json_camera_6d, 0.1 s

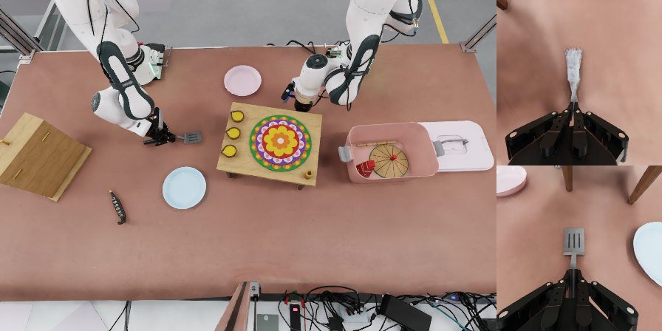R -349 -127 1140, 49 25 84, 11 93 -34, 20. L 228 -205 1165, -2 43 90, 49 -79 38, 6. Camera 1046, -2 -34 -94
{"right": {"position": [-0.349, -0.127, 1.140], "rotation": [0.866, -0.256, -0.430, 0.108, 0.935, -0.339], "gripper": 0.020}, "left": {"position": [0.228, -0.205, 1.165], "rotation": [-0.874, -0.449, 0.188, 0.486, -0.786, 0.383], "gripper": 0.006}}

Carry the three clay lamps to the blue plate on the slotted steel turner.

{"right": {"position": [-0.351, -0.128, 1.138], "rotation": [0.866, -0.252, -0.431, 0.105, 0.936, -0.336], "gripper": 0.000}, "left": {"position": [0.228, -0.204, 1.165], "rotation": [-0.874, -0.448, 0.188, 0.485, -0.785, 0.384], "gripper": 0.000}}
